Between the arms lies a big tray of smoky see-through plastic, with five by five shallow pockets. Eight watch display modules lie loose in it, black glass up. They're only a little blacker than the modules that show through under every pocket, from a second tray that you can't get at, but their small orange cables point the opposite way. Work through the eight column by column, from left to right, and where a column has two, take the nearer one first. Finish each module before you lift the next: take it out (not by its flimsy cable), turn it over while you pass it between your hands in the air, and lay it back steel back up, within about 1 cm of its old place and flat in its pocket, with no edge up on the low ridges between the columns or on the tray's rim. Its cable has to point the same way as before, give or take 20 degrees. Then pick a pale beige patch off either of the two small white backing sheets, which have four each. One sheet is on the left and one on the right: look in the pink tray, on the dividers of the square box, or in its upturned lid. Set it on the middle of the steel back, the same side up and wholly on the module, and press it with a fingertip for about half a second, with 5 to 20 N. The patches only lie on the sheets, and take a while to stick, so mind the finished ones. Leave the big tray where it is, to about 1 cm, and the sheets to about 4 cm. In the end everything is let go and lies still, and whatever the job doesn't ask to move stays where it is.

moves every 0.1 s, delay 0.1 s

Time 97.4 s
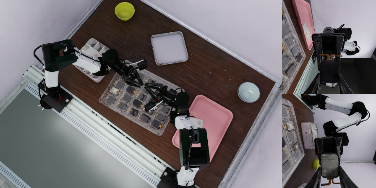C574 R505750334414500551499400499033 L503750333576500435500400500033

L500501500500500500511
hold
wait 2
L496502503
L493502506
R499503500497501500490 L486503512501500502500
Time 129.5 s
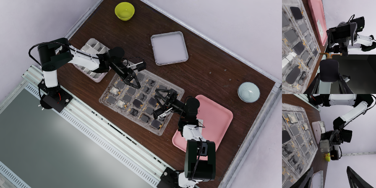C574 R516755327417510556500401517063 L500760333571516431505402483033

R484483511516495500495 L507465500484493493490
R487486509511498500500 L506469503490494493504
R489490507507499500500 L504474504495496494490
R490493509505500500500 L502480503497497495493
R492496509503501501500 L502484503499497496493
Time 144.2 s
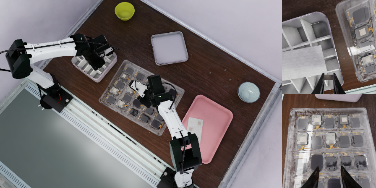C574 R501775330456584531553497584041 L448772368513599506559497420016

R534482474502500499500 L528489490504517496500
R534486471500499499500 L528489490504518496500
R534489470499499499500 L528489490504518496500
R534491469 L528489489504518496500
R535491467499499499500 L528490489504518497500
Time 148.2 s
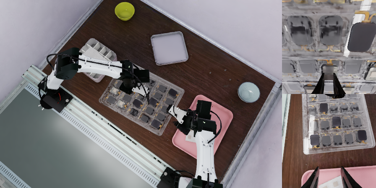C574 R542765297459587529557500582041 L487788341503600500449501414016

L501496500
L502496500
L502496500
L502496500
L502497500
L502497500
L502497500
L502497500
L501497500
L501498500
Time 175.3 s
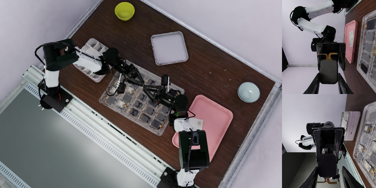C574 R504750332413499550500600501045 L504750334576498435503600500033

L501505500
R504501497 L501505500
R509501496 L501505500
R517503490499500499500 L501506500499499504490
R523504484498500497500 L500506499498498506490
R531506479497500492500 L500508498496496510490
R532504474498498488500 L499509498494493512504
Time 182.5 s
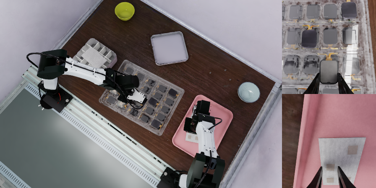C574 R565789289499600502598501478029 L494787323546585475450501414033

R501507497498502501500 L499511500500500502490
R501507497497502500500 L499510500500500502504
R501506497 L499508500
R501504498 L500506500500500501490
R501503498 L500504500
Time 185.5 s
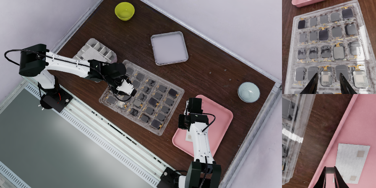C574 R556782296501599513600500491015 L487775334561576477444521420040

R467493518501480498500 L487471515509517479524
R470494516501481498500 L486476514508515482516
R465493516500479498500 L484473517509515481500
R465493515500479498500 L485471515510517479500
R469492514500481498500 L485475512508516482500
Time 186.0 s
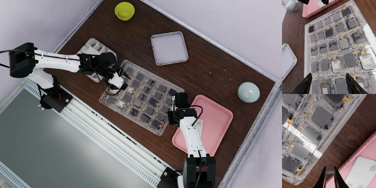C574 R544782303499599514599499512015 L482770343570567476440538430063

R465493514500479498500 L483475514509517481500
R465493514499478498500 L483474513510518480500
R469493512500480498500 L483478509509517483500
R465493513500478498500 L481476511509517482500
R464493512499477498500 L480475509510518481500
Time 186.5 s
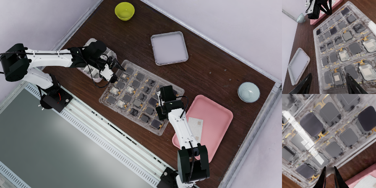C574 R530782309497599513594498535015 L476764352577557473440554442063

R469492512499480498500 L481480506508517484500
R465493513499478498500 L479482506508516485500
R464493510499477498500 L479483503508517485500
R469492509499480498500 L480485500506515488500
R465492510499478498500 L485487497504512491500
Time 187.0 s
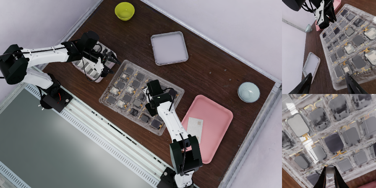C574 R517782316496599512583497556015 L471759360582547469443570456063

R464493510498477497500 L491489489501510493500
R469492509498480498500 L494489487500508495500
R468494507498479498500 L495490489499506496500
R472494504497480498500 L495491491499505497500
R472493505498480498500 L496491491499504497500
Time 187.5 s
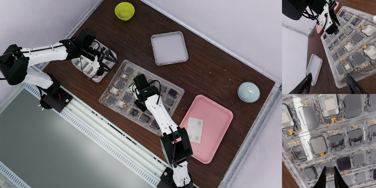C574 R504782322496599510569496572015 L469758360582545465444573461063

R475497503497482498500 L496492493499504497500
R480500499496484497500 L498494495499503498500
R485501497496487497500 L498498498
R489500496497489498500 L499501499
R493500494497492498500
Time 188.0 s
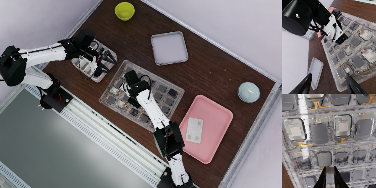C574 R496784326496600507556496582015 L468756358582542461444574463063

R495500494497493498500 L501500502
R495500496497494499500 L501501502
R496502495497495499500 L501500502
R496502494497495499500 L501500502
R496499494498495499500 L501500502
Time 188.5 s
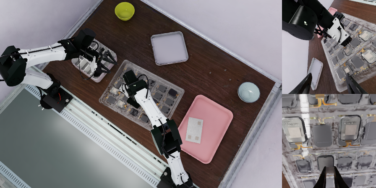C574 R496787325498600504553498585015 L468756358582542461444574463063

R495495495499496499500 L501500502
R495493496500496500500 L501500502
R495492496500496500500 L501500502
R496492496500496500500 L501500502
R497492497500496500500 L501500502
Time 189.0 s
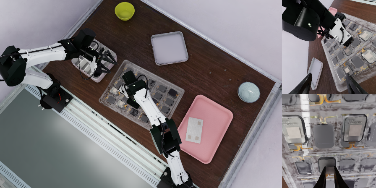C574 R495788325499600503553499585015 L468756358582542461444574463063

R497492497500497500500
R498493499
R499495499
R500496500
R500496500
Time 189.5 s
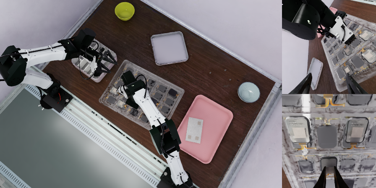C574 R494787324499600502550499587015 L468756358582542461444574463063

R500496501
R499496501
R499496501
R499496501
R499497501
R499497501
R500497501
R500497501
R500497501
R500497500
R500497500
R500498500
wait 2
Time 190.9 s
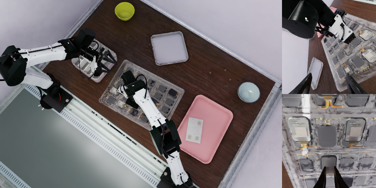C574 R494786324498600503550498587015 L468756358582542461444574463063

R500502499
R500502499
R501504499
R501506499499499499500
R501508499
R501510498498500499500
R502510497
R502510497
R502509497
R502510497
R502510497
R502509497
R501509498
R501508499
R500507499
R500507499
R501507499
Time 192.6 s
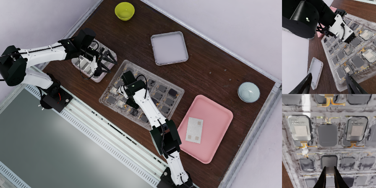C574 R495786324499600502550499587015 L468756358582542461444574463063

R500505500
R500503501
hold
hold
R499498502
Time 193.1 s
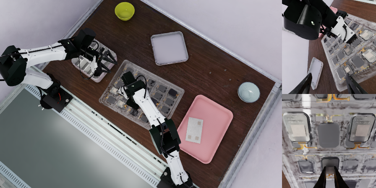C574 R495789323500600501550500587015 L468756358582542461444574463063

R499498501
R500498501
R500498501
R499498501
R500498501
R500498501
R500498501
R500498501
R500498501
R500498501500500500514
R500498501500500500508
R500498501500500500505
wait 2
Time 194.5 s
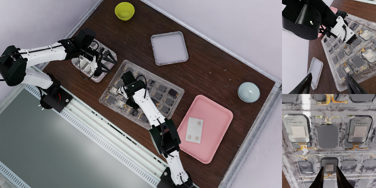C574 R494788324499600502550499587023 L468756358582542461444574463063

hold
R501501498
R501501498
R500501499
hold
hold
hold
R500502499
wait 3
R500501500500500500482
R500501499500500500482
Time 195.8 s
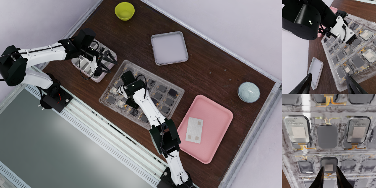C574 R494788324499600502550499587020 L468756358582542461444574463063

R501501499500500500490
hold
R501501498
R501501498
R501501498
hold
R501503498499500499500
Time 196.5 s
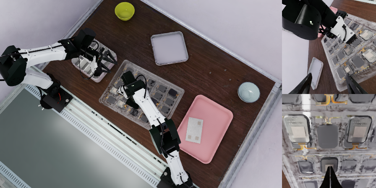C574 R495788324499600501550499587001 L468756358582542461444574463063

R501505498498500499500
R501507497
R502510496497500499500
R502512496497500498500
R502513496496500498500
R502511497497500499500
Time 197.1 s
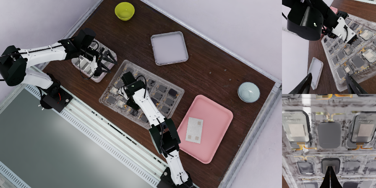C574 R495790323500600500550500587001 L468756358582542461444574463063

R502513496496500498500
R502516495496500498500
R503517494495500498500
R503519494495500498500
R504522492494500497500
R504523492494500497500
R505526490493500497500
R506528489492500496500
R506529488492500496500
R507532487491500496500
R507534486491500495500
R508535485490500495500
R509538483489500495500
R509540482489500494500
R509541482488500494500
R500500500500500500500
hold
R500500500
hold
R499484502503500502500
R497468505507500504500
R497454507510500505500
R496441508513500507500
R502449508513500508500
R509464506510500507500
R522485504509499509500
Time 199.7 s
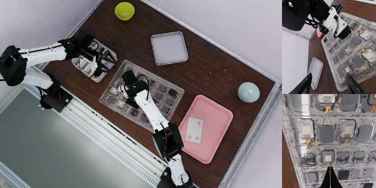C574 R495779324496600508550495587001 L468756358582542461444574463063

R531498507509499512500
R539501510511498516500
R534493518515497518500
R524488522517496518500
R507484521516495515500
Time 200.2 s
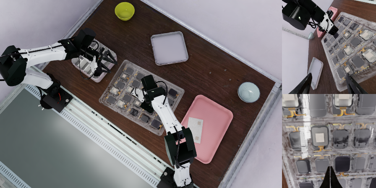C574 R511784320487599509553499585001 L468756358582542461444574463063

R502487518514494512540
R501489515512494511540
R504491512510495510535
R506490512509497509510
R505487513509498508506
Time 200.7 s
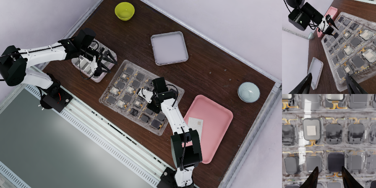C574 R516787321477596514551499586047 L468756358582542461444574463063

R500487512508497507500
R498488510507497506500
R497490510506497505500
R499493508505498505500
R499494508505498505500
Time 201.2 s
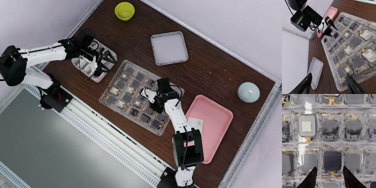C574 R518788322474595515550500587050 L468756358582542461444574463063

R499494507505499504500
R498493508505499504500
R497492508505499504500
R496491509505499504500
R497491508505499504500
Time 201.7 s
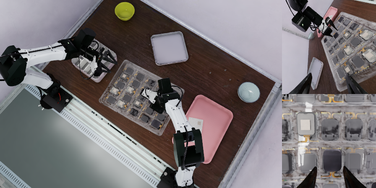C574 R518789322473595516550500587050 L468756358582542461444574463063

R497491508504499503500
R498491507504499503500
R498492505503499502500
R498493505503499501500
R499493504
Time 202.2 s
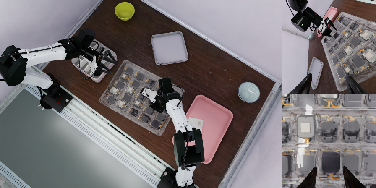C574 R518788323471594517549499587050 L468756358582542461444574463063

R499494503
R499495502
R499497502
R500498501
hold
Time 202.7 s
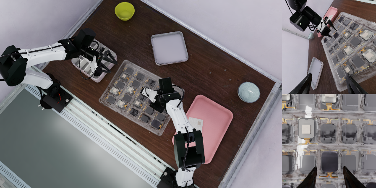C574 R518787324470594519549498587050 L468756358582542461444574463063

hold
R500502501499501500500
R500505501
R501508502497501500500
R501509501497501500500
R501512500496501500500
R502518496494501499500
R502519495494501499500
R502519495494501499500
R502517495494501499500
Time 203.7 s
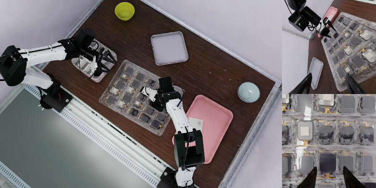C574 R517786325470593520549497587050 L468756358582542461444574463063

R502516495495501499500
R502516495495501499500
R502514495495501500500
R501509496496501500500
R501504498
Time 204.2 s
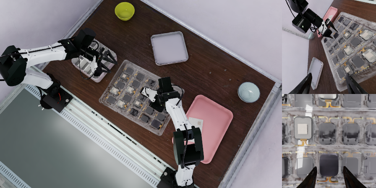C574 R518789324470594517549500587050 L468756358582542461444574463063

R501503498
R501503498
R501503498
R501502498
R501502498
R501502498
R501502498
R501502498
R501502498
R501502498
R501502498
R501502498
R501502498
R501502498
R501502498
R501502498
R501502498
R501502498
R501502498500500499476
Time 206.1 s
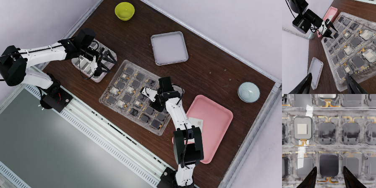C574 R518790324470594516549501587050 L468756358582542461444574463063

R501502498500500499476
R501502499500500499484
R501502499500500499493
R501497500502500499493
R501492501503500499493
R500480504506500501490
R499468506509501502490
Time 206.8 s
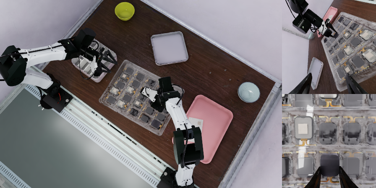C574 R517790324470594515549501587033 L468756358582542461444574463063

R498458508510502505490
R496448511511504508490
R493445514508507514504
R489446515505509519500
R485450515502511524490
